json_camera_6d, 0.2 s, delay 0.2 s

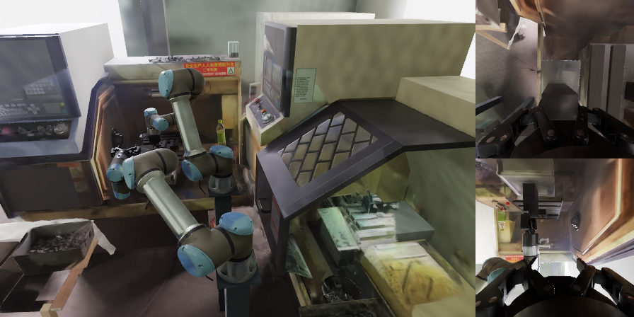R -616 -71 1648, -14 -47 87, -99 6 -12, 88. L -520 -6 1905, 1 88 47, -15 -46 88, 64. Camera 1223, 0 -88 -47
{"right": {"position": [-0.616, -0.071, 1.648], "rotation": [-0.003, 0.883, 0.470, -0.991, 0.061, -0.121], "gripper": 0.088}, "left": {"position": [-0.520, -0.006, 1.905], "rotation": [-0.989, 0.075, -0.126, -0.147, -0.460, 0.876], "gripper": 0.064}}

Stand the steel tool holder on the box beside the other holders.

{"right": {"position": [-0.616, -0.070, 1.648], "rotation": [-0.004, 0.882, 0.471, -0.991, 0.060, -0.121], "gripper": 0.088}, "left": {"position": [-0.522, -0.018, 1.902], "rotation": [-0.989, 0.071, -0.128, -0.146, -0.466, 0.872], "gripper": 0.024}}
